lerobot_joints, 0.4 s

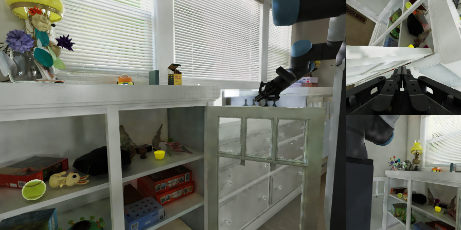R joints -267 -42 99 -106 -48 -198, 322 -467 317, 65 52 -56, 71 -15 68, 1. Camera 120 539 349, 59 -80 -11, -81 -59 -2
{"j1.pos": -267.3, "j2.pos": -42.0, "j3.pos": 99.0, "j4.pos": -105.5, "j5.pos": -47.9, "j6.pos": -198.4, "grip.pos": 2}

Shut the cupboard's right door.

{"j1.pos": -267.3, "j2.pos": -36.5, "j3.pos": 99.3, "j4.pos": -111.3, "j5.pos": -48.0, "j6.pos": -198.5, "grip.pos": 0}
